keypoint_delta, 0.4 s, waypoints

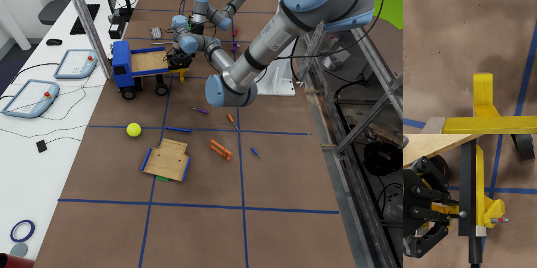R -49 875 1186, -17 83 -52, -16 50 85, 0. L -123 923 1103, -6 100 4, -98 -5 -18, 20. Camera 998, 0 82 57, 100 0 0

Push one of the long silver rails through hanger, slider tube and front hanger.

R535475521501486477491514527 L499499501522501500482499493
